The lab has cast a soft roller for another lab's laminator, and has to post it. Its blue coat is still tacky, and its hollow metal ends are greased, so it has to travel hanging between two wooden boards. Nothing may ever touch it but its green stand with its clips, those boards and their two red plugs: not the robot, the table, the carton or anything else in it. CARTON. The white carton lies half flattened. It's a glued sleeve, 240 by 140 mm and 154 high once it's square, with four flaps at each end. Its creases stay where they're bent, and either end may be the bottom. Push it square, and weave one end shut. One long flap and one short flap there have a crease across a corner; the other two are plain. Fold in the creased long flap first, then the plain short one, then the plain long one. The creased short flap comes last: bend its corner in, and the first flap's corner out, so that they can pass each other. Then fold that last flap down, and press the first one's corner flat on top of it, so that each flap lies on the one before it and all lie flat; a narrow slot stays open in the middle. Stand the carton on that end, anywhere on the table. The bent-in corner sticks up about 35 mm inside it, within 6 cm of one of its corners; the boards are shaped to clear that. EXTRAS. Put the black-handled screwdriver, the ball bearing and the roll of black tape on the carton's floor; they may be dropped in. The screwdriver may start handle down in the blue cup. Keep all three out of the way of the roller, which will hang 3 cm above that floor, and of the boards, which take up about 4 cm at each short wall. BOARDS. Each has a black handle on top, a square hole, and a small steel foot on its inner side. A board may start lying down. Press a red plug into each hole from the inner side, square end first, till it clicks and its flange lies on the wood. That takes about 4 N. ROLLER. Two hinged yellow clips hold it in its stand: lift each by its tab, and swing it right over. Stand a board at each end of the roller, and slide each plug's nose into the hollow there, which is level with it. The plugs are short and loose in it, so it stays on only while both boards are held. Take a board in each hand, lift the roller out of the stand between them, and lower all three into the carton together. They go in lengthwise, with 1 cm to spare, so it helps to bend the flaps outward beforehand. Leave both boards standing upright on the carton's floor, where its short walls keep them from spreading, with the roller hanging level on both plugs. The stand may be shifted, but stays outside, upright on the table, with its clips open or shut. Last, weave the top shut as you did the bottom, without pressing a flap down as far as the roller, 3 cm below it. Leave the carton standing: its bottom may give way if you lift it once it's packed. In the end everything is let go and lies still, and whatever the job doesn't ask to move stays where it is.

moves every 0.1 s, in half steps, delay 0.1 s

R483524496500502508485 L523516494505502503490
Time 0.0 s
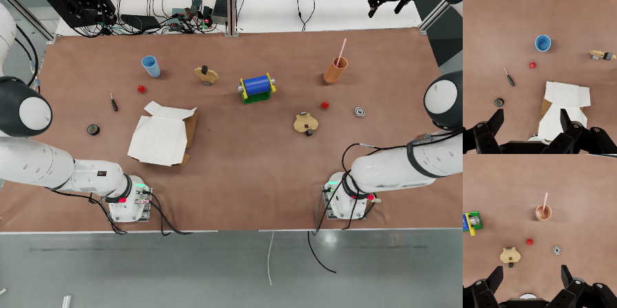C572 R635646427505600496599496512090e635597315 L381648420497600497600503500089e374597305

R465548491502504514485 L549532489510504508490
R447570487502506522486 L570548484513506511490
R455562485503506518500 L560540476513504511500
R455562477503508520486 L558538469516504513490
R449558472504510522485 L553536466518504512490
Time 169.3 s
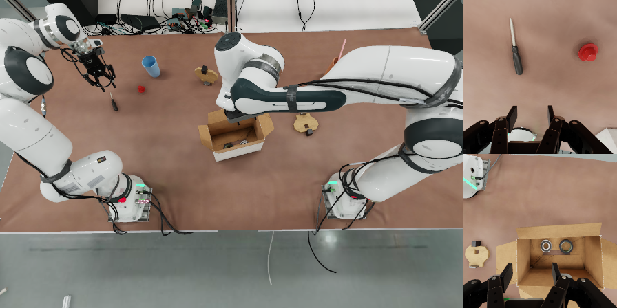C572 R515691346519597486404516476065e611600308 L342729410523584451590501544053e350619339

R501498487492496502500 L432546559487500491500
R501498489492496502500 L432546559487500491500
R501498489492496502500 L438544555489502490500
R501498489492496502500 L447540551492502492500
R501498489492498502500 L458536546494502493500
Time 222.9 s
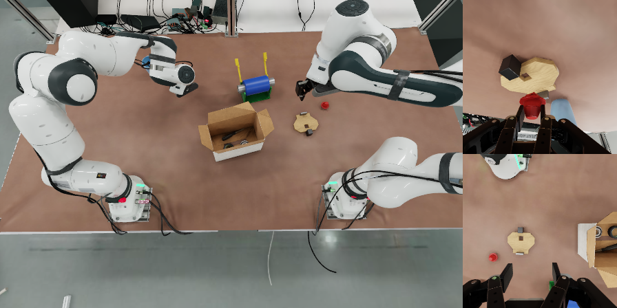C572 R577684368506600495403505476065e659598288 L420744441462574556417499445029e385615340

L511526528
L511526528
L511524528
L511520528
L509514529
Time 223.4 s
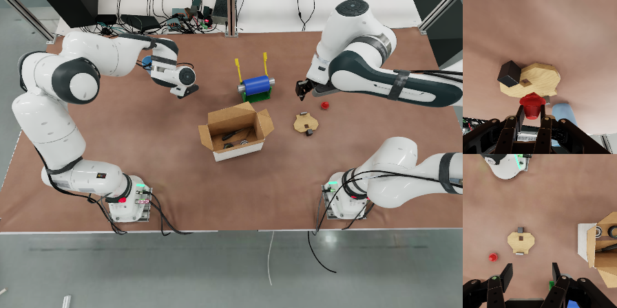C572 R577684368506600495403505476065e659598288 L420747441463574555416499445029e385617341

L509510529
L509506529
L509506529
L509506529
L509506529
L509508529
L507508527
L506508525
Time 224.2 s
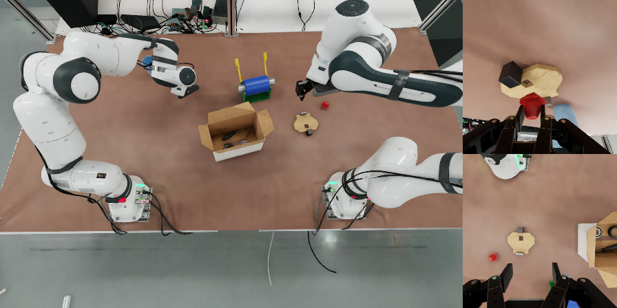C572 R577684368506600495403505476065e659598288 L421747442463574556416499445029e385618342

L505508519
L504506517
L504504517
L504504517
L504504517
L504504517
L504506515
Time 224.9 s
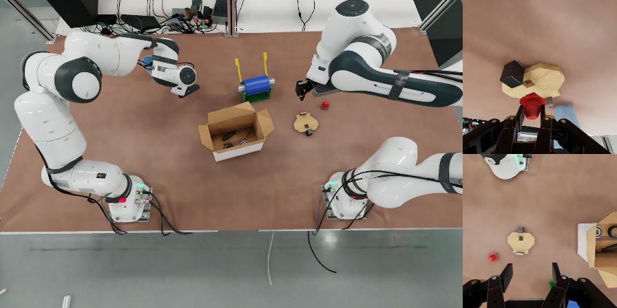C572 R577684368506600495403505476065e659598288 L421747443463574556417500445029e385619343

L503506514
L502506510
L502504508
L501502506
L499500504
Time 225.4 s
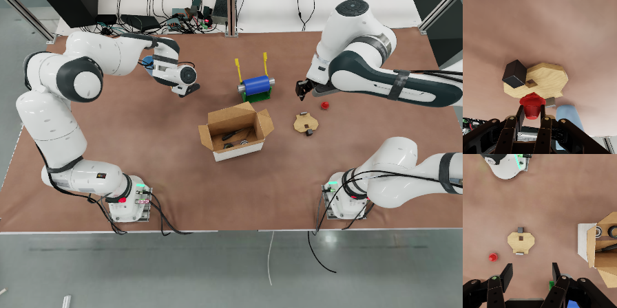C572 R577684368506600495403505476065e659598288 L421748444463574556417500445029e386620344

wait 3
L502506501
L504512501500502502490
L506516500
L507518502500504502490
L507520502
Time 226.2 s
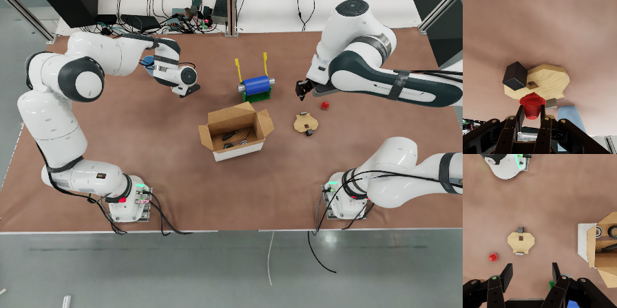C572 R577684368506600495403505476065e659598288 L422750445464574556416499446029e386620345

L507520502502504500490
L504514501
L504508501
L504502501
hold
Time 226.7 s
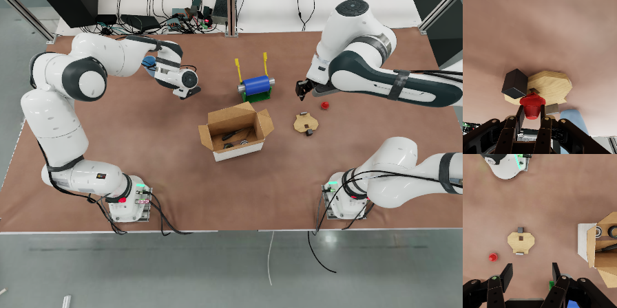C572 R577684368506600495403505476065e659598288 L423752445464574557415499448029e386622346

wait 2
L502504500
L502510500
L500514498
L500518498
L500520500
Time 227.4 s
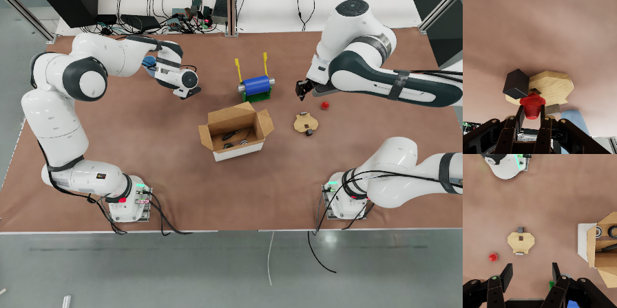C572 R577684368506600495403505476065e659598288 L423753445464573558415500448029e387622346

L502520500
L502514501
L502510501
L500506502
L500506500
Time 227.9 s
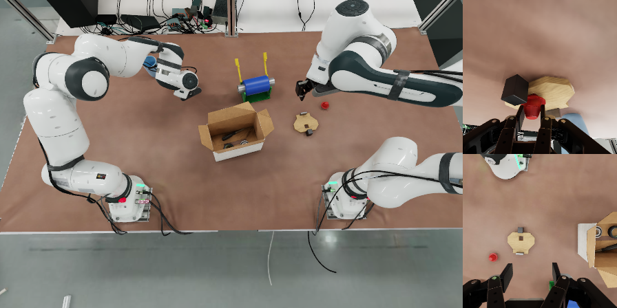C572 R577684368506600495403505476065e659598288 L423755445465573558415500448029e387624347

L500506500
L500506500
L500506500
L500506500
L500506500
L500506500
L500506500
L500506500
L500506500
L500504500
hold
L500502498
L500500498500494500490
L500498498500490500490
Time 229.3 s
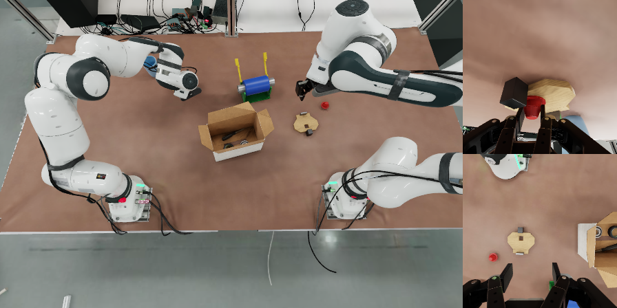C572 R577684368506600495403505476065e659598288 L423757445465574557415500448029e387624348

L498494499500484502490
L497494497499482502490
L499494494499490502490
L500494494499502502490
L498494492498510500490
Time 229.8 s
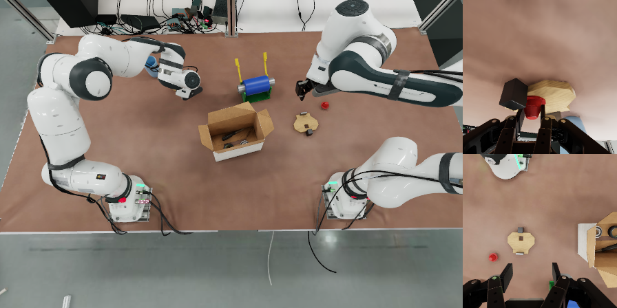C572 R577684368506600495403505476065e659598288 L423757446463573557417501444029e388625349

L500494492498516500490
L498496490498522500490
L496496485496524501490
L493496481496512501490
L490496478494500501490
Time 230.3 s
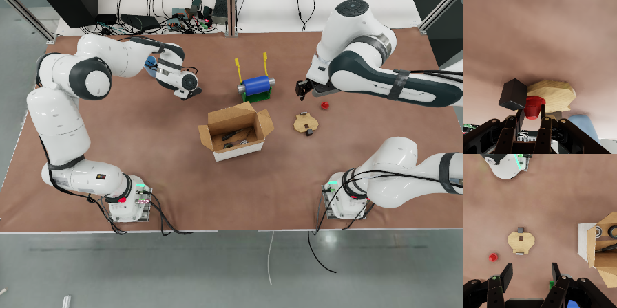C572 R577684368506600495403505476065e659598288 L424757448468573561412502452029e387625349

L488496478494492501490
L488498478494488501490
L488500478494488501490
L490504478495488503490
L490506478495490503490
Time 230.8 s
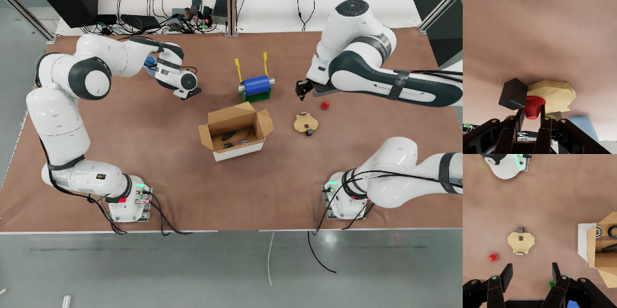C572 R577684368506600495403505476065e659598288 L424757448468573560413502451029e387625349

L490510478497492503490
L490510478495492503490
L490510478495492503490
L490510478495492503490
L490510478495492503490
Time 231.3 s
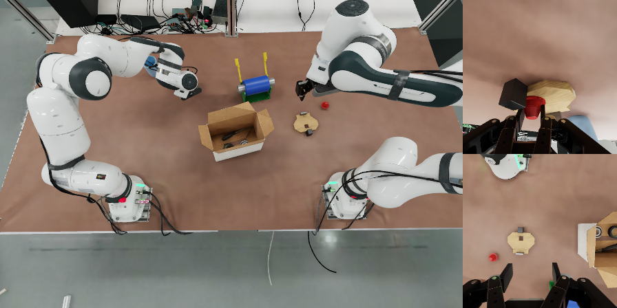C572 R577684368506600495403505476065e659598288 L424757448467573560413502450029e387625349

L490510478494492501490
L490510478494492501490
L490510478494492501490
L490510478494492501490
L490510478494492501490
L490510478494492501490
L491510480494494501490
L493510481496496501490
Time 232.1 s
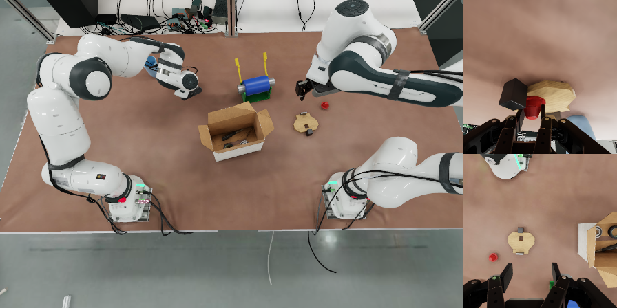C572 R577684368506600495403505476065e659598288 L424757447465573559415501448029e388625349

L494510483
L494510483
L494510483
L494510483
L494510483
L494510483
L494510483
L494510483
L494510483
L494510483
L494502483
L494494483
L494486483
L494478483
L494470485
L496462485
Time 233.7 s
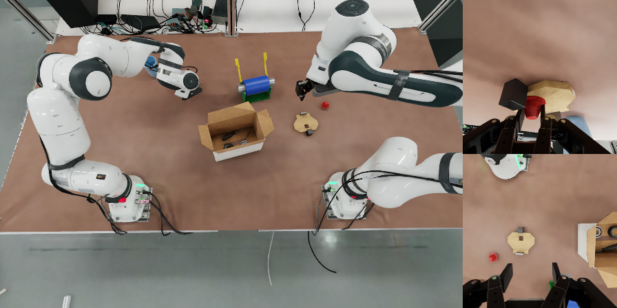C572 R577684368506600495403505476065e659598288 L423757446465573558416502446029e388625349

L497456486
L495448489497504503490
L496448491499506504490
L494448493501506504490
L495450495501506504490
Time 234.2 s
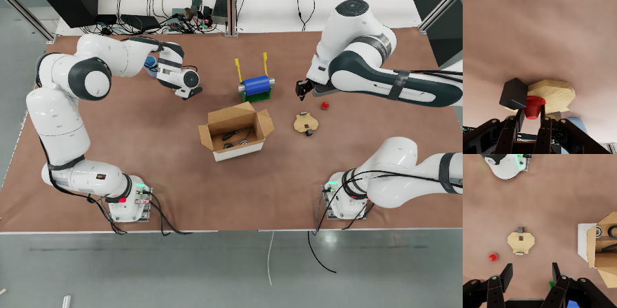C572 R577684368506600495403505476065e659598288 L424756445464575556416501445029e388625348

L495450495501506504490
L495450495501506504490
L495450497503506503490
L495450497503506503490
L495450497503506503490
L495450497503506503490
L495450497503506503490
L495450497503506503490
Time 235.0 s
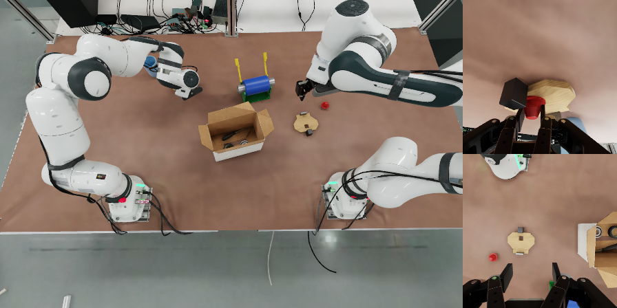C572 R577684368506600495403505476065e659598288 L424756445464575556416501445029e387624348

L494450500503506503490
L494456501503504503490
L495466503
L497480505
L500488506
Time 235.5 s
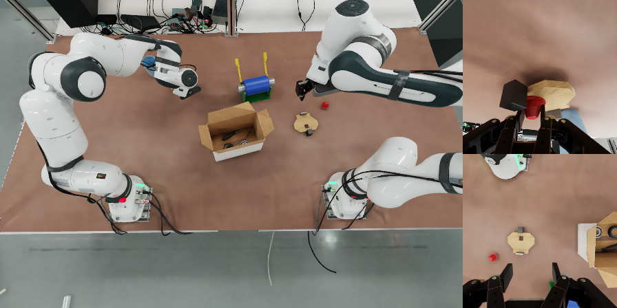C572 R577684368506600495403505476065e659598288 L423751444464574557415500447029e386621345

L502490508
L502490510
L503488512
L503488512
L503488512
L503488512
L503488512
L503488512
L502490510
L502494510
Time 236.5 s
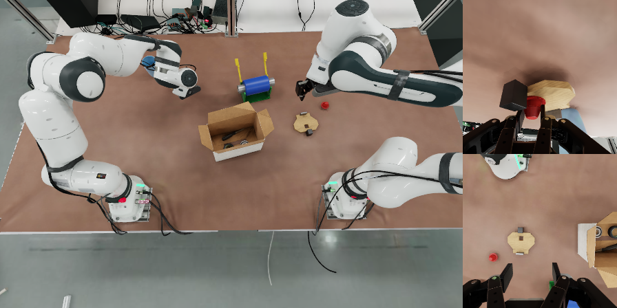C572 R577684368506600495403505476065e659598288 L423750444464574557415500447029e386621345

L502498508
L501500506
L501502504
L501502504
L501502504
L501502504
L501502504
L501502504
L503502503
L503502503
L503504503
L502504501
L502504501
L502482501501496498490
L502462500503492495490
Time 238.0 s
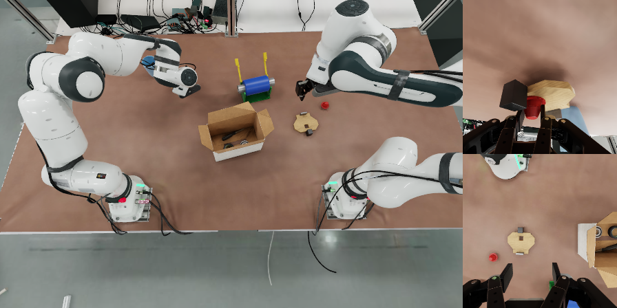C572 R577684368506600495403505476065e659598288 L423749445464574557415500447029e386620344

L502456500508480492490
L501458498514472488490
L501468496516464483490
L502480493518460481490
L504486493520458480490
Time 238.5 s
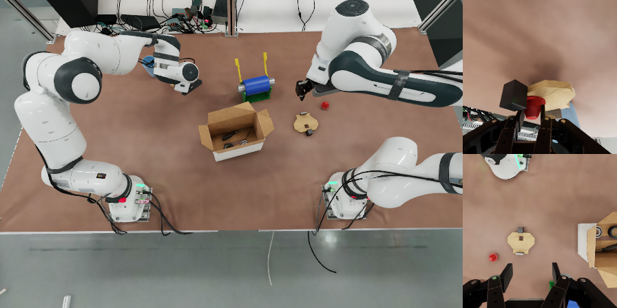C572 R577684368506600495403505476065e659598288 L423743445461574555425509435029e386618342

L507488494520456480490
L509488496522456480490
L512488497522456480490
L512488497522456482490
L512490497522456482490
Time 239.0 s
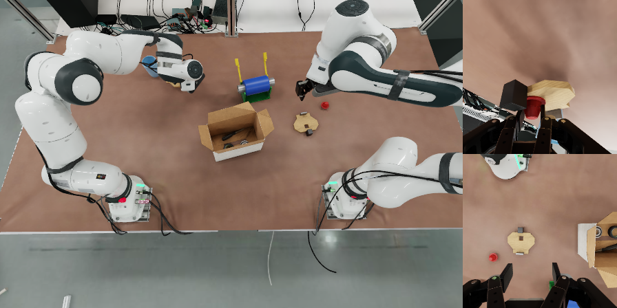C572 R577684368506600495403505476065e659598288 L423740443455573552446525419029e388618341

L512490497524458481490
L514494497524458481490
L512496497524458481490
L512496497525456483490
L514496497525456483490
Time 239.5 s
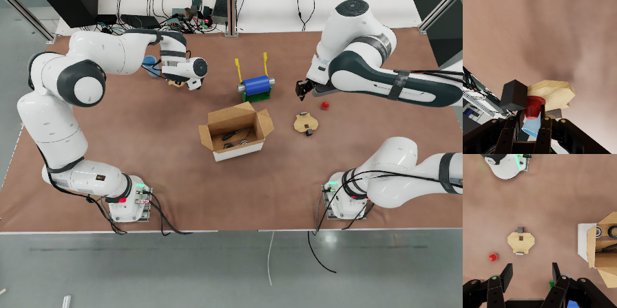C572 R577684368506600495403505476065e659598288 L424737442450571549471540413029e390618341

L514498498525456483490
L516502498525458483490
L516504500525458483490
L516508500527456485490
L516508500527456485490
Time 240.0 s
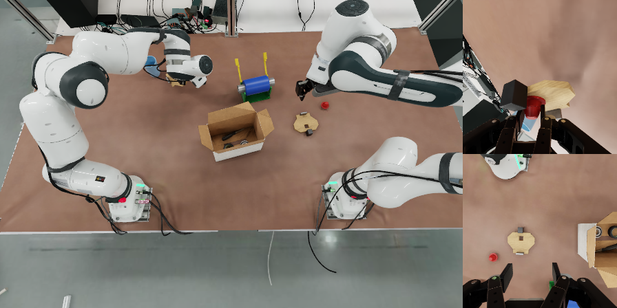C572 R577684368506600495403505476065e659598288 L425735440445570545498553415029e393618340

L516510500527456485490
L517510502528458487490
L515510502528458487490
L515510502529458486490
L515510500529456486490
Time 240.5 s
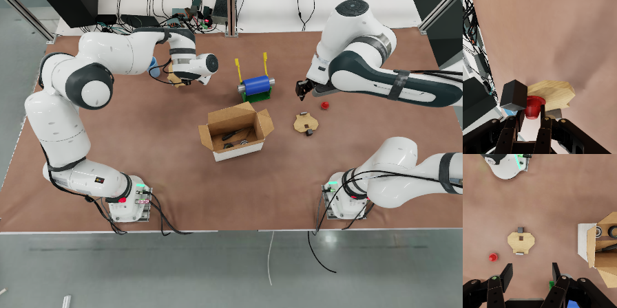C572 R577684368506600495403505476065e659598288 L427734438441569541523564427029e395620341

L515510500530456488490
L515510502530456490490
L515512502530458490490
L515514502532458490490
L513514503532458490490
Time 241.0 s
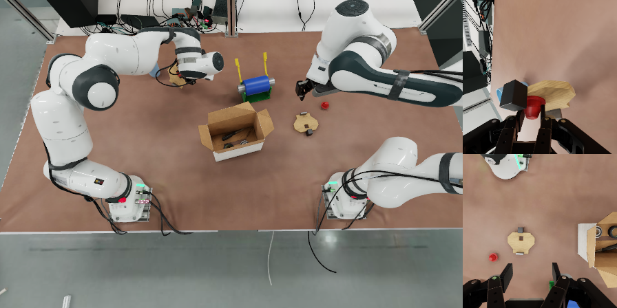C572 R577684368506600495403505476065e659598288 L429733436436568537545571446029e399622342

L513514503533458492490
L513512503533458492490
L513512503533458492490
L513512501533458493490
L513512501533458493490
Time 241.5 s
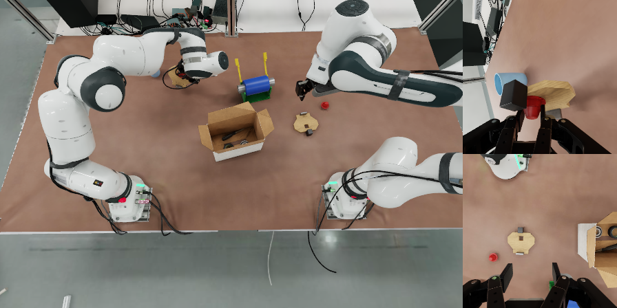C572 R577684368506600495403505476065e659598288 L431733434432566532560575472029e402625343

L513512501535458493490
L513514503536458495490
L513514503536458495490
L513512503536458495490
L515512502536458495490
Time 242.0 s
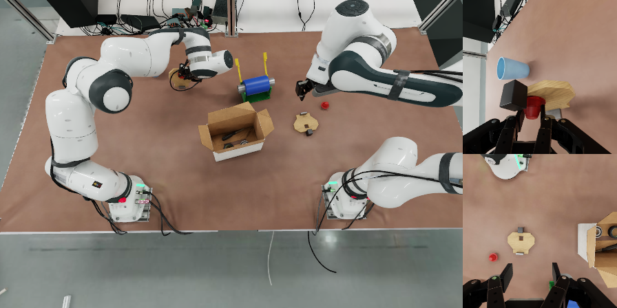C572 R577684368506600495403505476065e659598288 L433733432429565527567574501029e406628344

L513512501536458497490
L513512501537460499490
L513512501539460498490
L513514501539460498490
L513514501539460498490
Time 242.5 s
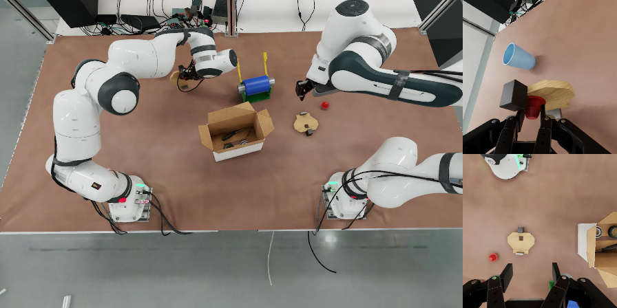C572 R577684368506600495403505476065e659598288 L435733430425563522567568530029e409632344

L511516503539460500490
L510522506532468502490
L506526507523476502490
L506532507517484504490
L502532508516486504490
